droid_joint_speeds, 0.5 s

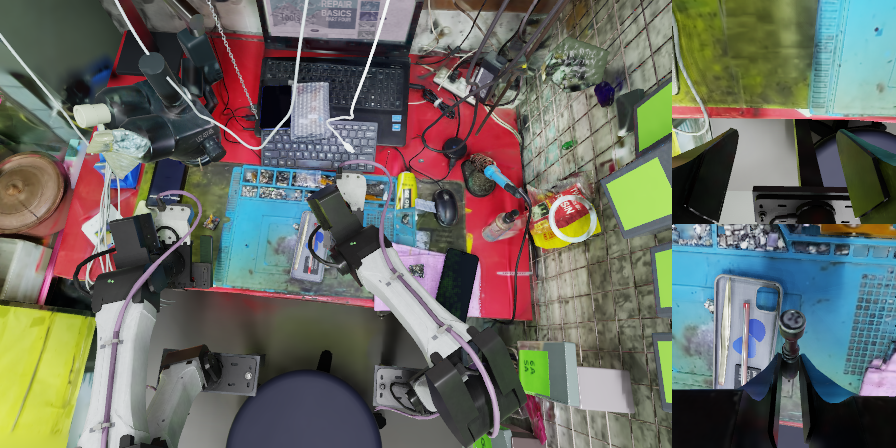R joints 37 92 62 -29 14 31, 309 -25 75, 54 10 -84, 6 -99 -8, 14. L joints 17 60 42 -48 7 15, 202 280 83, 42 1 -91, 1 -100 0, 86. Camera 79 -26 885, 29 1 -96, 7 -100 1

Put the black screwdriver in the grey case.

[0.04, 0.61, 0.71, -0.69, -0.35, 0.22, 1.00, 0.00, 0.00, 0.00, 0.00, 0.00, 0.00, 0.00]
